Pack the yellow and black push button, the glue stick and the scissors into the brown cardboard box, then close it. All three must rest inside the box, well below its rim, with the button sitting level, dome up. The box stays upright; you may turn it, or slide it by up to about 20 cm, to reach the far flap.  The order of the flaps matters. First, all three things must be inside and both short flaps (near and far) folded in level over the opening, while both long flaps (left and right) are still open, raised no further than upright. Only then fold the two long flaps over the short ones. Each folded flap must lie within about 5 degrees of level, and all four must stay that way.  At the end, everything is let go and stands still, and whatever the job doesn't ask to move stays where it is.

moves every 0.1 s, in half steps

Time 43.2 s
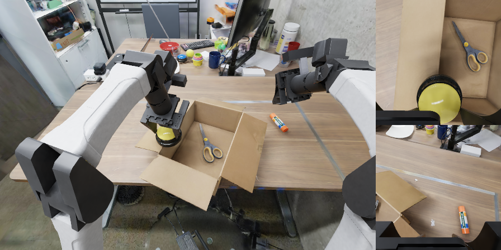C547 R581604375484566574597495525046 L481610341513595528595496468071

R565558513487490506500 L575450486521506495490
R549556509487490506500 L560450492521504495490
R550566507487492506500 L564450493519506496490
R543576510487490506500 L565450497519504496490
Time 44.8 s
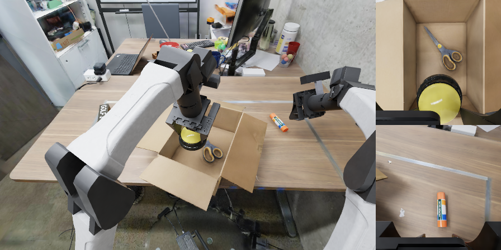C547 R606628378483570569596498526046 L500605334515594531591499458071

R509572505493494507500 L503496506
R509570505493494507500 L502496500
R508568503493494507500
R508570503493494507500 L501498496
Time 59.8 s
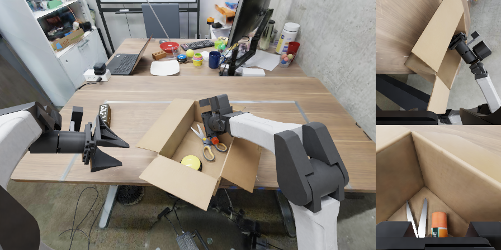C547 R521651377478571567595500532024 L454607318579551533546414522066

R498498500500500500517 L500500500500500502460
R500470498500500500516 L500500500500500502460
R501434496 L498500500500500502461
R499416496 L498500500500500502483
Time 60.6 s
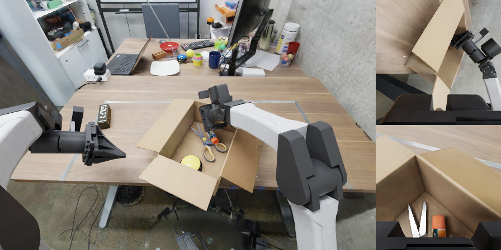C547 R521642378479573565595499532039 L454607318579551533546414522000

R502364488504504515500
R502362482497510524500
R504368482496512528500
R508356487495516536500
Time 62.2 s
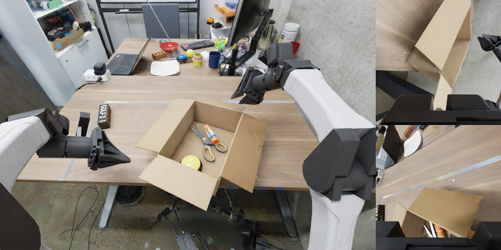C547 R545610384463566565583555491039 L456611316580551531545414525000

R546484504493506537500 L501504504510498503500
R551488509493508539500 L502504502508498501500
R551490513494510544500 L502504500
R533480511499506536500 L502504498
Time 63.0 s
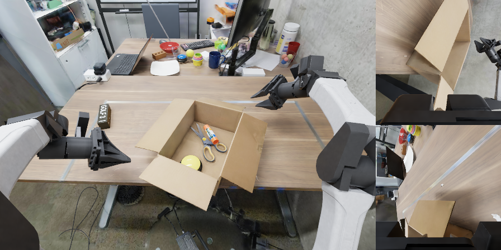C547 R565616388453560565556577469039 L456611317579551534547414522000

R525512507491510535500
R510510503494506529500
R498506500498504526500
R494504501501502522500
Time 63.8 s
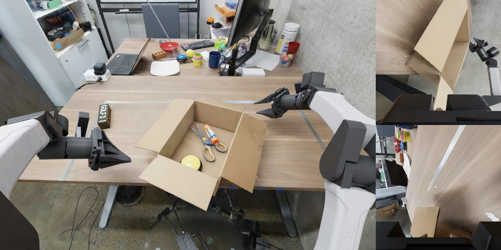C547 R569626389448557564536582456039 L456611317579551534546414522000

R504488501506502513500
R502486500507500511500
R500482498507498507500
R499482496507496505500
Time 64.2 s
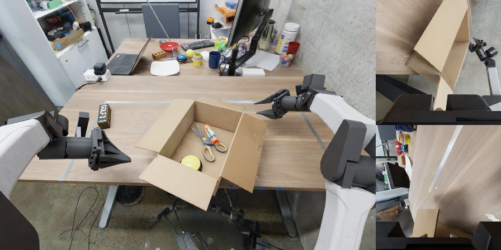C547 R569626390448555565533584456039 L456611317579551534546414522000

R499484496507496505500
R499484494505496505500
R499486494505496505500
R499486494504496503500
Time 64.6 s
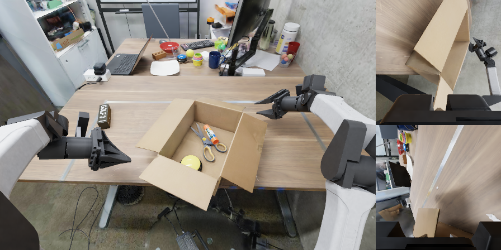C547 R569626390447554565532584457039 L456611317579551534546414522000

R499484496
R498484498
R498486498
R498486500
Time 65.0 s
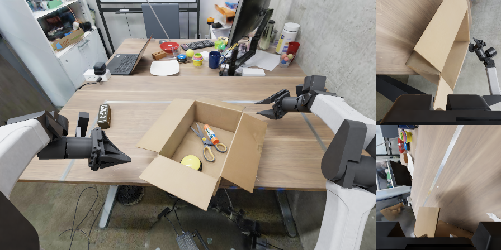C547 R569626389445553565531585457039 L456611317579551534546414522000

R500488500
R500488500
R500488500
R500488500
R500488500
R500490500
R500490500
R500490500
R500490500
R500490500
R487516504502500500461
R476544511502502500461
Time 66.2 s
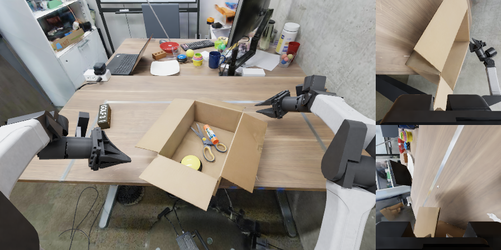C547 R569626389445552566532585458015 L456611317579551534546414522000

R468564514502502500475
R461584519 L513528494
R450594523 L526554487
R452594528 L530566488
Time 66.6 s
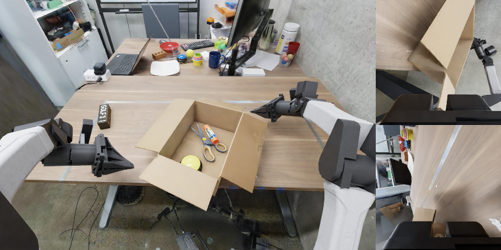C547 R564631391445550567532587462000 L459616313580551531544414526000

R447592531496504499500 L532568500507500505500
R447590533492506501500 L529568512513498506500
R449590531488508500500 L526564516515498508500
R460554527488508502500 L537548511515498508500
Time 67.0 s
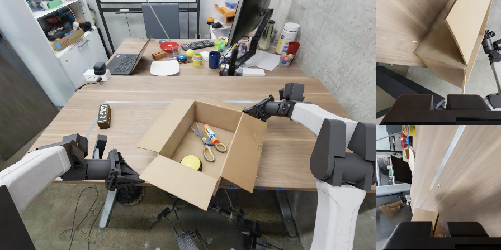C547 R556635394444549567533587463000 L466628309581551529543414528000

R471514522488508500500 L549530509517496508500
R487474520490508501500 L544486514517496510500
R494454515490508501500 L533450525515494510500
R490446501484506500500 L512422542511492512500
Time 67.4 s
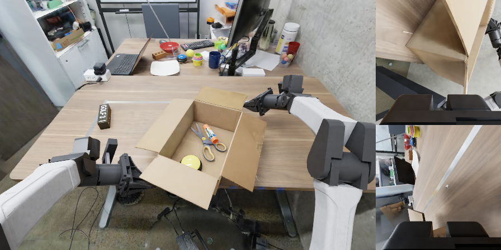C547 R555626397446549568534587464000 L474627306581551529546415525000

R487444490480506497500 L505406549508494513500
R479440475476504495500 L508402558502494516500
R473440462475504493500 L515408553495496520500
R461452442473502488500 L522432558487496520500
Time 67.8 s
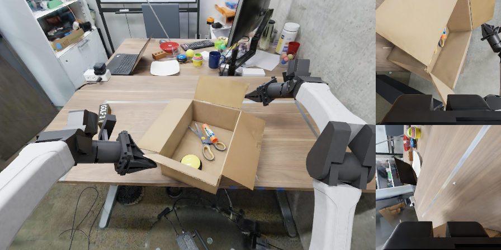C547 R554614395448554566535584458000 L476610314577555533551416519000

R456458425474502486500 L526454564483494520500
R462472436479502489500 L517484551481492518500
R455484433481500489500 L518500557481492518500
R451508427477500489500 L521504567483492520500
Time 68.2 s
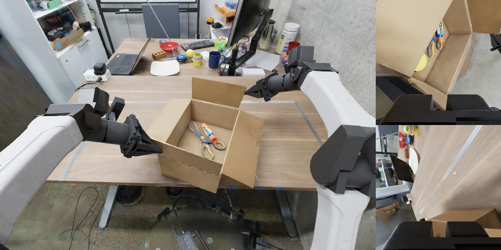C547 R550605386451560563539580454000 L480605322573562529557422524000

R458530440477502491500 L518506563488494516500
R452548437475500491500 L521520567491494519500
R452560437475502489500 L521532565489492519500
R463560448479502489500 L518530561492494517500
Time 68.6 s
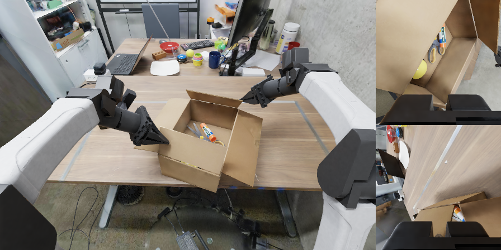C547 R544607376453568557543574448000 L484607330568568526562427527000

R464562455479502489500 L516540557494494517500
R472560466484504488500 L511540552493494519500
R482562467484506488500 L511540552495494520500
R486556472486506488500 L509538550496494518500
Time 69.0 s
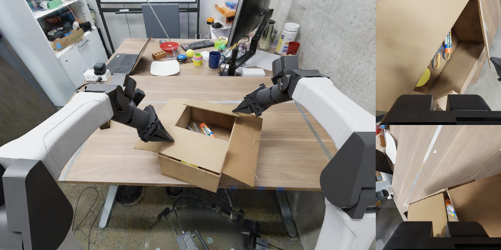C547 R539612369456574551547568443000 L486612336564573524567432530000

R488550484489506490500 L505534539498494514500
R491546493491506493500 L502530533500496512500
R494544497493506495500 L502528529501496510500
R494544499493506495500 L502530529501496508500
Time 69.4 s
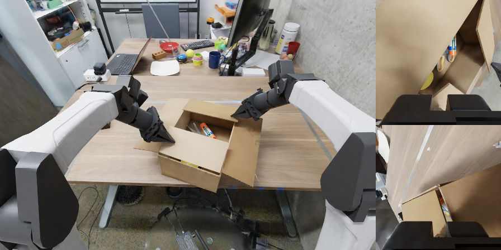C547 R538616367458576549548565441000 L486615337561576523569435532000

R494544499495506495500 L502532529501496508500
R494544499495504495500 L504534529503498508500
R494542499495504495500 L504534529503498508500
R494534501497504495500 L504532529503498508500
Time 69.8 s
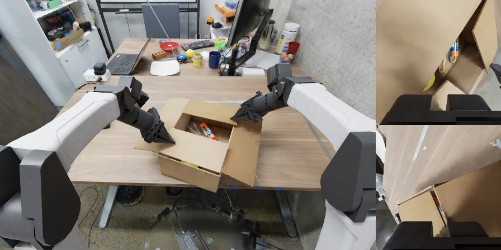C547 R538618366458577548549564440000 L486617337560577522570436533000

R494530501497504495500 L502528527503498506500
R494530501497504495500 L502524527503498506500
R496526501497504495500 L502522527503498505500
R496526501496504497500 L502522527503498505500
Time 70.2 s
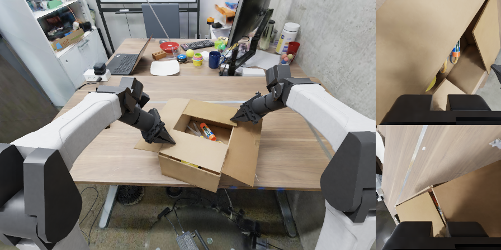C547 R538620366459577548549563440000 L487619338559578521570437533000

R496522501 L503518525505498505500
R498516502 L501506520506498503500
R497510504 L500502516506498503500
R498510502 L502500514506498503500
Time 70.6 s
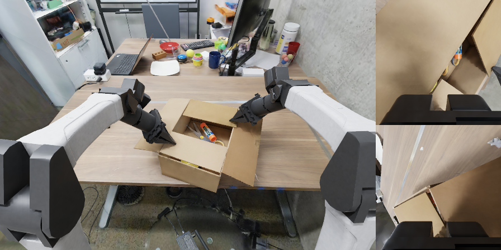C547 R538621366460578549548563439000 L487620339559578522570437533000

R498510502 L500500512
R498510500 L501500508
R498510500 L499500504
R498510498
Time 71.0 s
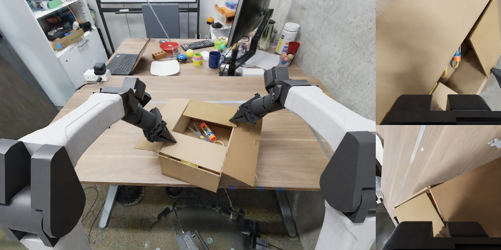C547 R538621367460578549548563439000 L487620341558578524571438533000

R498508498
R498510498
R500508498
R500508498
R498508498
R500508498
R500508498
R528476486500498500500 L468468514500500498500
R558442472502498502500 L438436528503500496500
R582444459507494509500 L419438531504500488500
R598446447514490514500 L405456517503500480500
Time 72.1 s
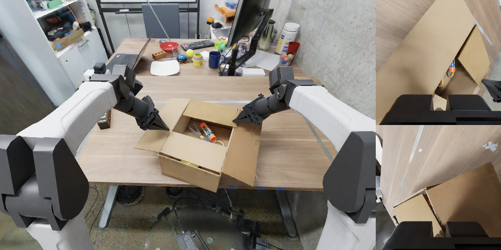C547 R543621364459578548548563439000 L478613351557576532569435531000

R605450442522486519500 L415484499498504473500
R568448457524484517500 L452500483493510475500
R553444469532478520500 L459496488498510473500
R554440473537476521500 L454482498504510470500
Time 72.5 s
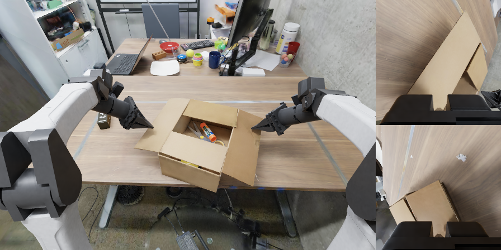C547 R557622357452574548544567441000 L466616354562571533563430533000

R563440464541476524500 L443476506509508467500
R560438472538482519500 L451476503508506471500
R556454475540484518500 L449490501508506469500
R545470478544482520500 L455498502509508467500
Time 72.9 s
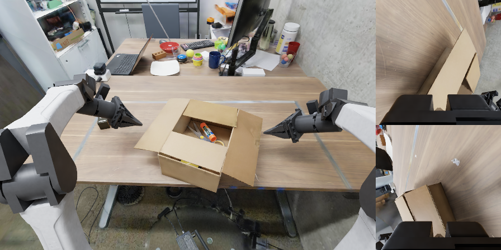C547 R567624352443564551539576448000 L455618359568563537555423531000

R546488474543480522500 L452504512513508463500
R532506486542484520500 L473526504513506465500
R520520503540490516500 L489542494514506470500
R502536512535490513500 L508550489518506474500
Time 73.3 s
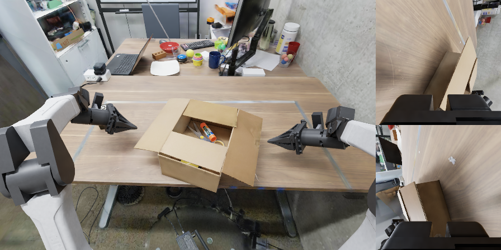C547 R570630348436553555534584458000 L449626360574554539545416530000

R483538524531492510500 L526556483517506476500
R471534536529494510500 L539556483517506478500
R467518538525496507500 L540540485517504482500
R456484544521496507500 L561502484516504486500
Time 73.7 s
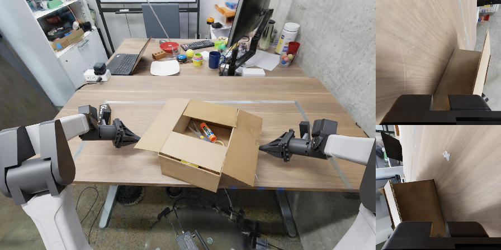C547 R564641349433548556532587464000 L453641357578549540540413528000

R453456548519500507500 L577472480516504488500
R466450542516500504500 L567452479514504490500
R490424527512502504500 L540402489515504492500
R516396518510506501500 L510366501517500494500
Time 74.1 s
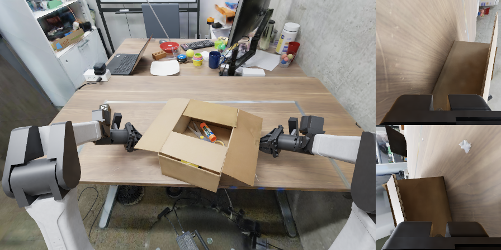C547 R556639352430545555531589467000 L463641355580547538539412526000

R518366515508506497500 L500344500513500496500
R516336514507504493500 L501332494506500499500
R512356514509502493500 L504366482
R497364506505502491500 L518378468492500501500
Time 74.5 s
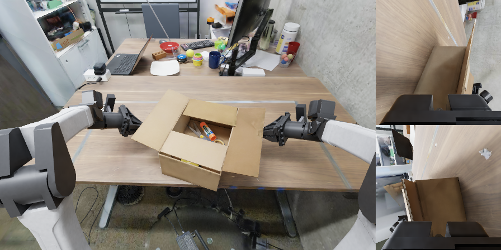C547 R557623355432546557533589468000 L462623360578545543542411518000

R480382495496502487500 L530386458483500506500
R454388496490502485500 L553386451479500509500
R433382501490500483500 L576378444482502512500
R423394504492502485500 L590394434482502512500
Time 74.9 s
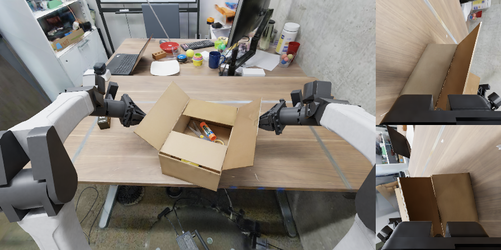C547 R549613357435554553541584464000 L469612359574553541548415522000

R425412504490504486500 L594416430480500511500
R447436501491508491500 L569442437481498509500
R449456503489508490500 L565466440481496509500
R446472511489508490500 L564476442483494510500
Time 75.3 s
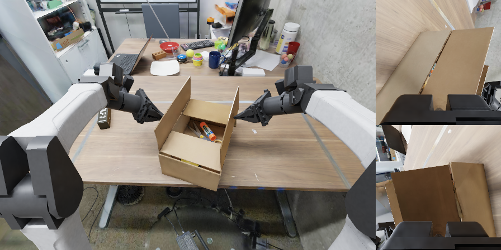C547 R537608357439561550547579460000 L481607355570561537555421527000

R452476512491508491500 L558476445487496508500
R447498515489506490500 L562494442486498510500
R453520516486506488500 L558512441484498512500
R465524517487508490500 L546518448486496510500
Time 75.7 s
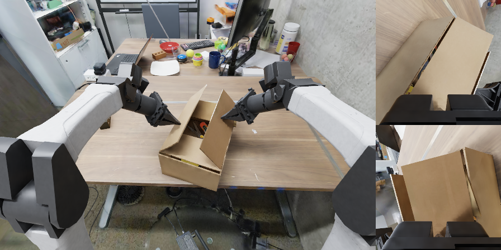C547 R526610358443567547552574457000 L492610350565568533561427531000

R474528515487508490500 L536522457488496511500
R484522512491508491500 L525518465493496509500
R490518513493506491500 L518514472495496507500
R492516511493504493500 L516512474495498505500
